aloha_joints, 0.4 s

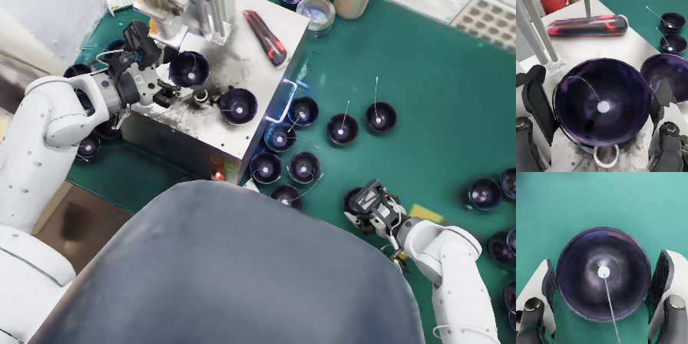R joints -73 -40 55 -96 -56 -40 28, 370 -158 35, 24 67 -71, 94 -34 0, 80. L joints 105 -60 -110 -121 45 -34 -32, 416 272 260, 78 -55 -31, -57 -82 0, 82. Camera 169 8 978, 17 8 -98, 44 -90 0
[1.824, -1.046, -1.912, -2.107, 0.789, -0.596, -0.560, 0.68, -1.271, -0.693, 0.958, -1.679, -0.977, -0.697, 0.484, 0.66]

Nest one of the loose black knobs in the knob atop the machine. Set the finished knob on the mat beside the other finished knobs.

[1.834, -1.043, -1.929, -2.119, 0.771, -0.597, -0.572, 0.35, -1.269, -0.677, 0.967, -1.712, -0.939, -0.689, 0.518, 0.33]
